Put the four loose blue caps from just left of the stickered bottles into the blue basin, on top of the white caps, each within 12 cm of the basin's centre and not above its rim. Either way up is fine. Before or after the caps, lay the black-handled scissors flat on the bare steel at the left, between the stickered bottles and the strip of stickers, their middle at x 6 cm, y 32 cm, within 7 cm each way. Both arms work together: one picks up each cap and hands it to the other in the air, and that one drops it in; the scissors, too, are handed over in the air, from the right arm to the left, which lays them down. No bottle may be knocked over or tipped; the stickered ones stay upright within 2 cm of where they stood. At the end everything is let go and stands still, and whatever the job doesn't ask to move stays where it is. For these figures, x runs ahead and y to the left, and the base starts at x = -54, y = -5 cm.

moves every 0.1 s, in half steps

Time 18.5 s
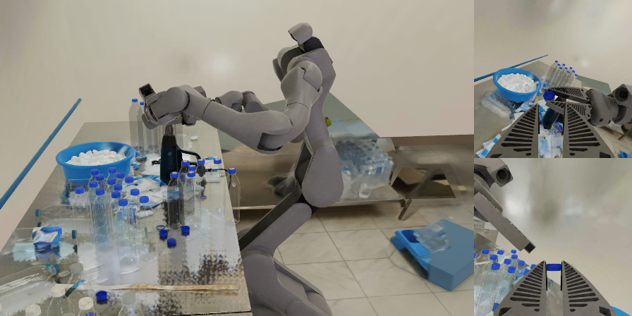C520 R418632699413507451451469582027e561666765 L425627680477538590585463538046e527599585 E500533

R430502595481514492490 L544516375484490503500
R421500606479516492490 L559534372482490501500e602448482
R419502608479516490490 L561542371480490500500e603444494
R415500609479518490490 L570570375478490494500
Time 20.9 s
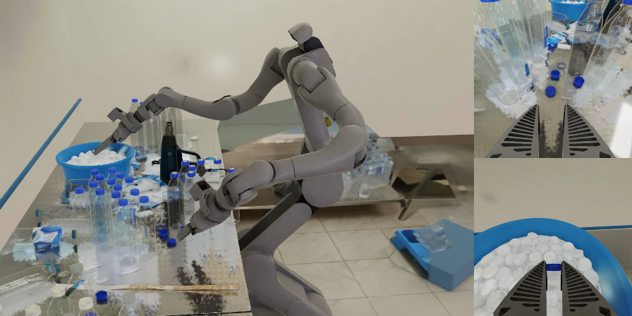C520 R341694786422563496496502600027e486640764 L457702612452572551571499570046e577611586 E500533

R498494506
R498496504
R498496504
R498496504
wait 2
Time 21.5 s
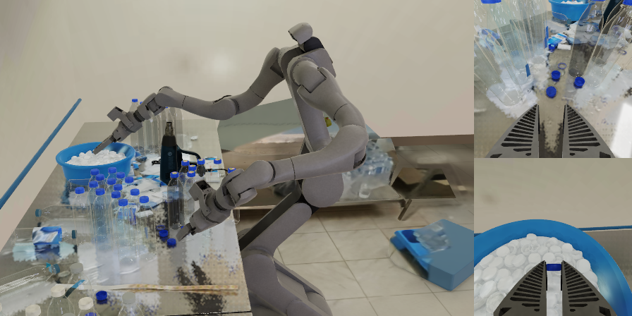C520 R341693787422562496496502600027e485640764 L457702612451571550571499570046e577611586 E500533

hold
hold
R500500500502500500516 L489508511
R500500500502500500516 L478516522
R500500498500500500512 L461522537500498500500
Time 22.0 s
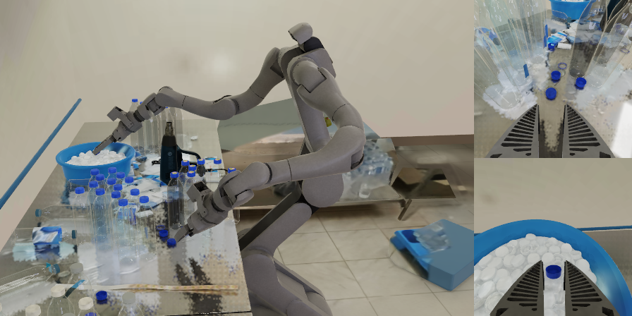C520 R341693787422562497497501600038e485640764 L455704614452572550572499570046e575612585 E500533

L448526548
R509482491500498504500 L452520542
R515466487500498506500 L462512529
R534438473499496512500 L474512518
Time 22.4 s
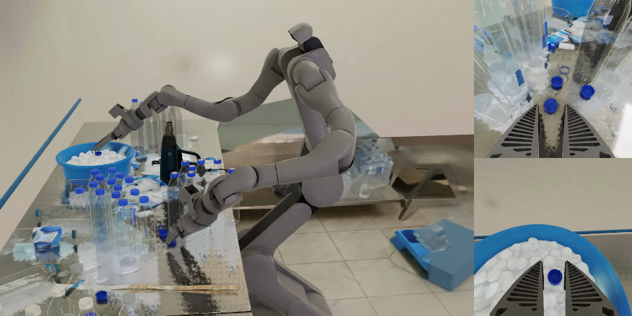C520 R341689787420560496496501600040e487642763 L447710622451572550571500570046e567615585 E500533

R547412460499496516500 L481510514
R558402451499494518512 L485510511
R563398445499492518512 L487512509
R569400439498492520507 L494508503500500500495
